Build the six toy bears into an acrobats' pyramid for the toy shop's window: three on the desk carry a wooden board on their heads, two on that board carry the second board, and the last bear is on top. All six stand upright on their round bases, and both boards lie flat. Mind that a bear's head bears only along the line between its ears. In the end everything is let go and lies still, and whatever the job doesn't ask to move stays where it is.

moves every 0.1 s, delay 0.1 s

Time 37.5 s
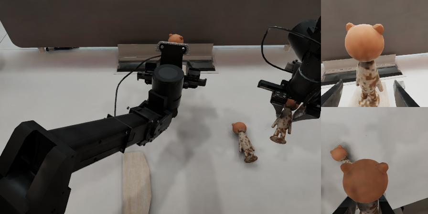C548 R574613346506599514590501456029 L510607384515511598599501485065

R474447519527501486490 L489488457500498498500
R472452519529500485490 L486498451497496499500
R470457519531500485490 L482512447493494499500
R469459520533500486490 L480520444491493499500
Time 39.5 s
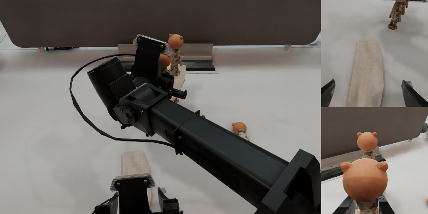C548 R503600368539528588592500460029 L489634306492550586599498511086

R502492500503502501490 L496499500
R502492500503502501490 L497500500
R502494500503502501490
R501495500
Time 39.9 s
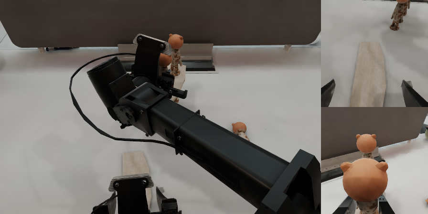C548 R504599368540527588591500458029 L488634306490550586599499512086

R500497500
R500498500
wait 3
R500504500 L499508508
R499508500 L498515516
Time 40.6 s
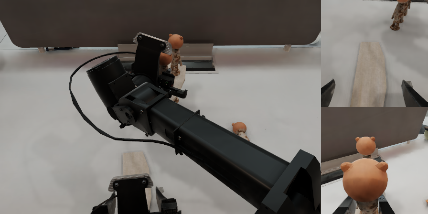C548 R504599368540526588591501458029 L487634306490550586599499512086

R499513500 L500527524
R498515500 L503534528
R499513500 L504532521499503499500
R499510500 L506526512500503498500
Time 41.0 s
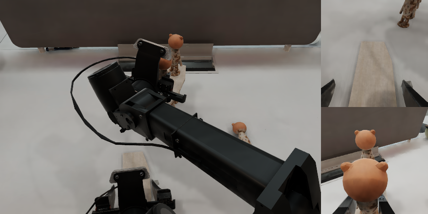C548 R503603368540526588591502458029 L484646316487550586599501514086

R500508500 L507518506500503498500
R500505500 L505513504500503499500
R500504500499500499537 L505506502
R500504500499500499537 L504503500
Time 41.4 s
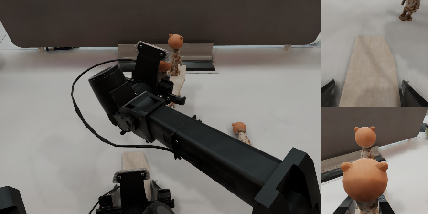C548 R503603368540525588591503458032 L485651317489549587599500513086

R500504500499499499530 L504504499499502499460
R499505500499499499510 L504504499499502499460
R497501494 L504504499498502499460
R494496489 L504504499498502499460
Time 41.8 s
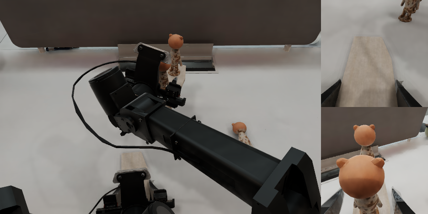C548 R503604368541525588591502458065 L485651318489548587599500513069

R490491477498499500500 L503497499498502499460
R489485468 L502490500499502500460
R503492465493497504500 L491479504500506500490
R517502466487494506500 L478468510503508500490
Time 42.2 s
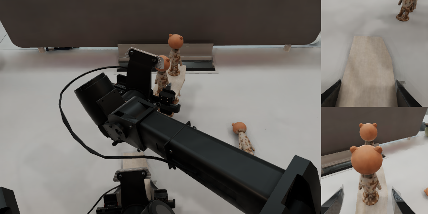C548 R500602359538528588592500460065 L485649317492550586600500510069

R535517472478490509500 L464463520507513500490
R546528475472488511500 L458463525509519500490
R551533480469486511500 L466458531508519500490
R549534482469485510500 L481451534507518500490
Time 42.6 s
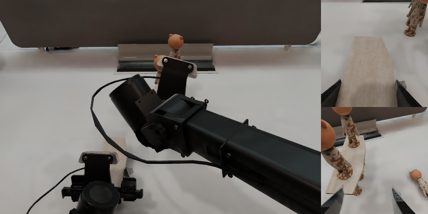C548 R515608349525556579595501470065 L469638324505546588600499495069

R547535486468483508500 L499446535504514501490
R547535489467482506500 L509445535500509502490
R548534492466482504500 L515443535498506502490
R549533495465482503500 L514445535496505502490
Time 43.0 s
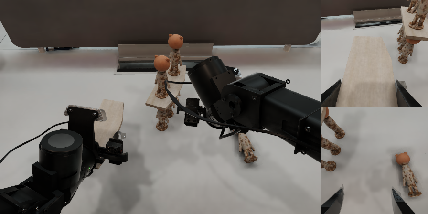C548 R539620346506587549599500488065 L469614340519543588598499479069

R546533498466483502500 L513445535496504502490
R545532497467483501500 L514447535496504502490
R532524495474486501500 L515449534496504502490
R521516493481489501500 L517449533496504502490
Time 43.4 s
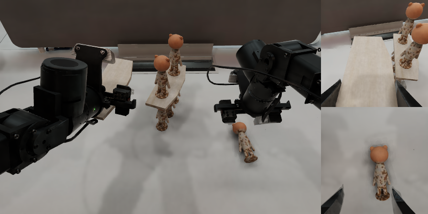C548 R556630349501598517600498502065 L474595354523547586597499475069

R506508492489493502500 L527459529497505501490
R500504493494496502500 L537469526498506501490
R497502495497498502500 L551482522499507501490
R497502496 L560488519501507500490
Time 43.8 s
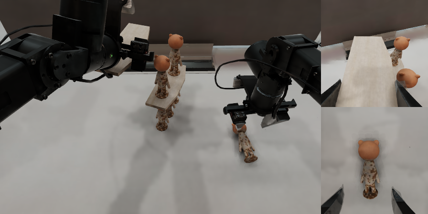C548 R560633349501600506600498509065 L485581367527550582595500469069

R497502496 L552494518502505500490
R497502496 L541497519502503499490
R497502496 L521498516
R498501498 L509499511
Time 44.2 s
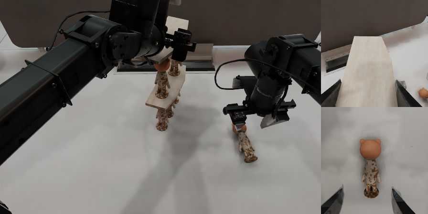C548 R560633348500600505599500510065 L506582375534550580592500461069

R499501498 L502494505
L500491502
L500490501
L500490501
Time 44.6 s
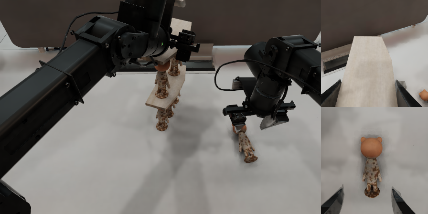C548 R560633348499600504599500510065 L507583377534550579592500461069

L500490501
L500493500
L500496500
L500497500
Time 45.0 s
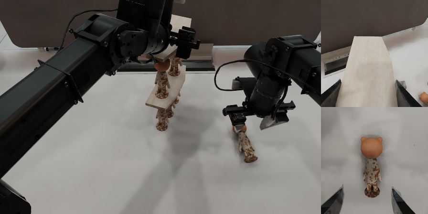C548 R560633348499600504599500510065 L507582377533549580592500462069

L500497500
L500497500
L500497500
L499498500
hold
R501509502496500500500 L500503500
R502518504492501499500 L500508501
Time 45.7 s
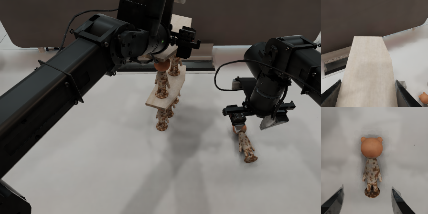C548 R559633348499600504599500510065 L507582377534549581592500462069

R503532501490501499500 L500512502
R503539498490501499500 L500513502
R502532500494500499500 L500509502
R502525500 L500504501
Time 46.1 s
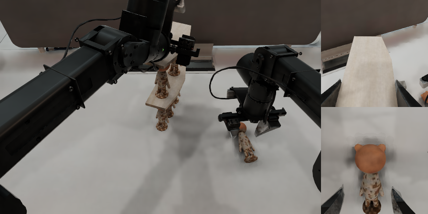C548 R560645349501600493599500510065 L507587377533549580592500462069

R501516501 L499502500
R501513501
R501507500 L499501500500501501519
R502505499 L499501500500501501519
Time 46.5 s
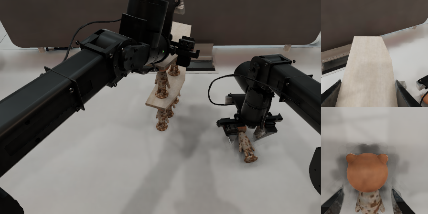C548 R560650349501600493599500510065 L507587377534548581592500462070

R502503499499501500460 L499502500499500501515
R501503499500501500460
R501503499499500500460 L499498499
R501501500500500500467 L499495498
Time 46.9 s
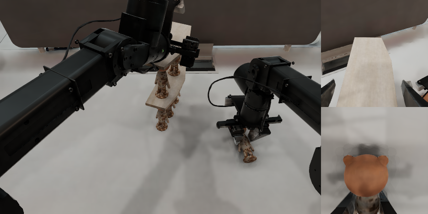C548 R560651349501600493599500510032 L507586377534548581592500462086

R501501500500501500469 L496487495500501500500
R501501499499500500470 L494483492
R500493500500500500470 L484480482502505499500
R500486500 L475481474504508499500
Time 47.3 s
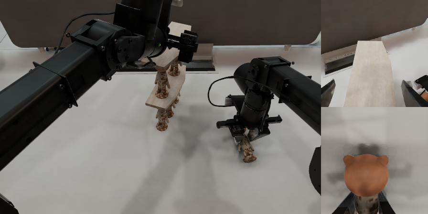C548 R560651349501600492599500510030 L505582375534548581592500461086

R496469502506500500490 L464487468508512497500
R492454504511500501490 L458495464510515495500
R486439510520500502490 L457507464511518494500
R481434514526501502490 L459515465511519494500
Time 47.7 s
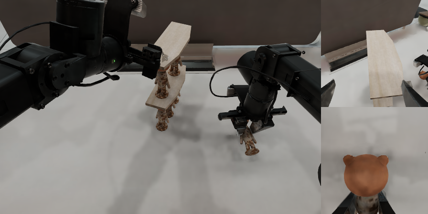C548 R557635350499600505599501511030 L486580359550539577584499446086

R479432518530501502490 L464524468510520494500
R479432519531501502490 L468528471509520495500
R480431520530501502490 L479522478507516496500
R480430520530501502490 L487514485505512497500
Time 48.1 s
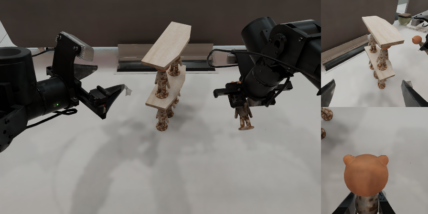C548 R550613354495593536599501512030 L473590348566530569573499431086

R480429518529502502490 L496505492504508498500
R481427518528502503490 L500501496502504499500
R480427518528501503490 L503500498
R481426518528501503490 L502501499
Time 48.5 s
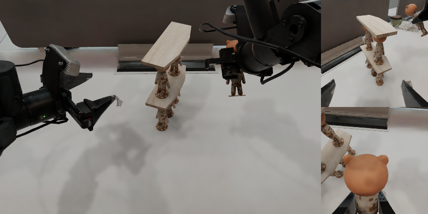C548 R540585360491573568599501512030 L470592346571525565567501426086

R473436521530501503490 L502502499
R466446524532502503490 L502502499
R454463530534502504490 L502502499
R448474533536501505490 L502502500
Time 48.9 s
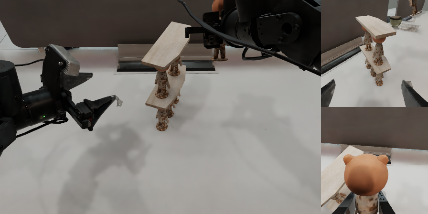C548 R526567368488543589599500513030 L471592345572525565567501426086

R451484532532501505490 L501502500
R457488528527502504490
R474489519518503504490
R486491511511502503490
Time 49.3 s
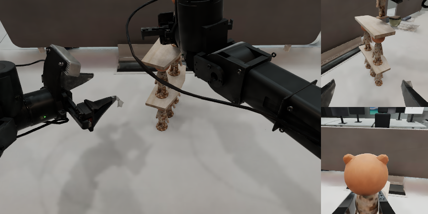C548 R508569378486516598599500514030 L471592345572525565566501425086

R496487505507502503490
R501486502506502502490
R502489501504502502490
R502491501504501502490
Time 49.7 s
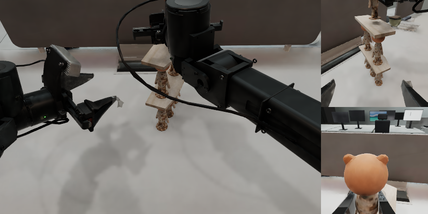C548 R507568379487512598599500513030 L471592345572525564566501425086

R502491501503501502490
R501492501503501502490
R501493500
R501495500
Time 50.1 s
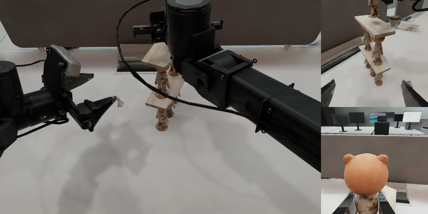C548 R507567379488510599599501512030 L471592345572525564566501425086

R500497500
R500498500
hold
hold
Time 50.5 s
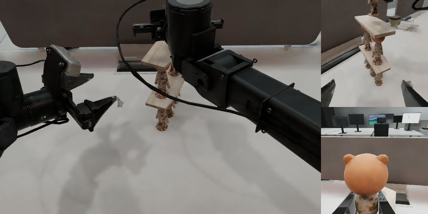C548 R507566379488509599599501512030 L471592345572525564566501425086

hold
R499504501
R499508502
R498514502
R498519503
R498517502
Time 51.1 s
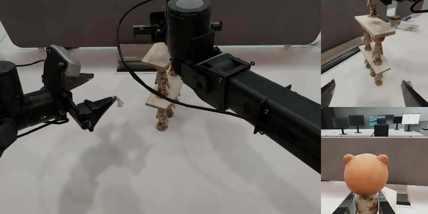C548 R507569380488508599599502512030 L471592345572525564566501425086

R499512501
R499507500
R499505500
R500504500499500499536
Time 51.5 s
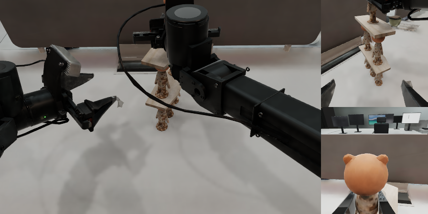C548 R507571380488508599599502512030 L471592345572525564566501425086

R499504500499500499536
R499504500499500499529
R499504500499500499510
R500503494
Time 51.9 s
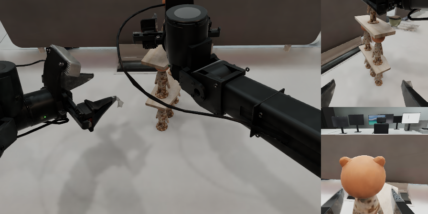C548 R507571380488508599599502512065 L471592345572525564566501425086

R501501489
R502493476
R505484465
R506483454
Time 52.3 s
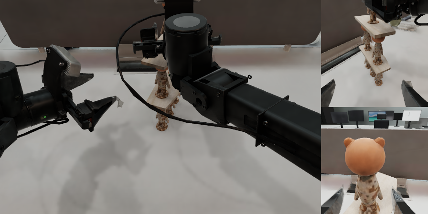C548 R507573374488511599599500512065 L471592345572525564566501425086

R507486449
R507490446
R507493445
R506495458
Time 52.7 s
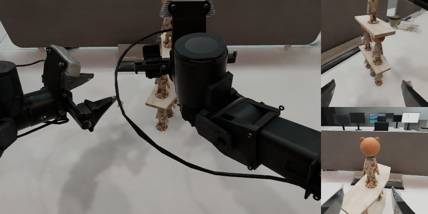C548 R510569351488509599599500512065 L471592345572525564566501425086

R505496471
R504498486
R502498495
hold
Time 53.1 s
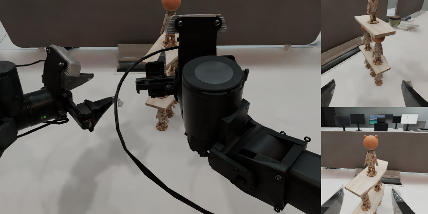C548 R511567343488509599599500512065 L471592345572525564566501425086

hold
hold
hold
hold
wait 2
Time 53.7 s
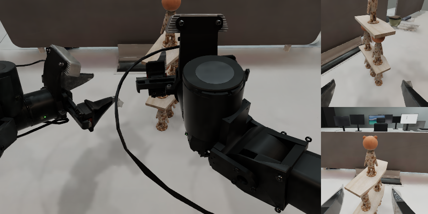C548 R511567343488508599599501512065 L471592345572525564566501425086

hold
hold
hold
hold
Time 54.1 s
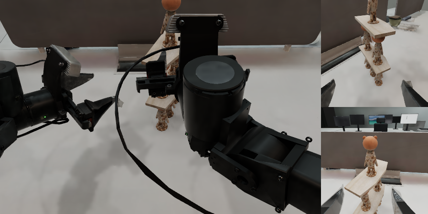C548 R511567343488508599599501512065 L471592345572525564566501425086

hold
hold
hold
hold
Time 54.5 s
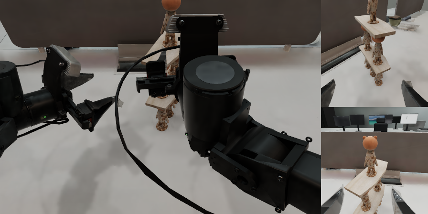C548 R511567343488508599599501512065 L471592345572525564566501425086

done
